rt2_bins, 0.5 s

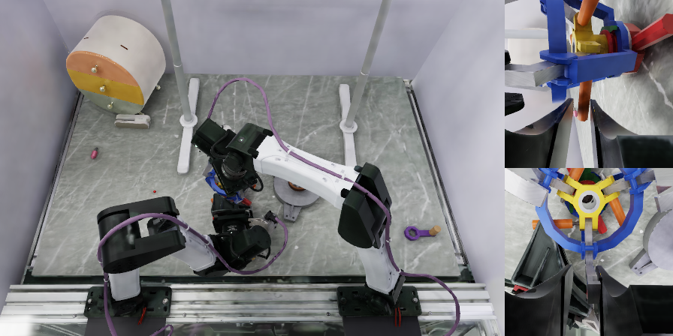R 251 48 132, 32 11 -94, 47 -88 6, 25. L 244 91 70, 97 2 -24, -23 -16 -96, 20. Camera -175 42 954, 51 -4 -86, -1 -100 4

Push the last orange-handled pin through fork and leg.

0 128 128 128 128 128 128 183 128 129 128 127 128 129 201
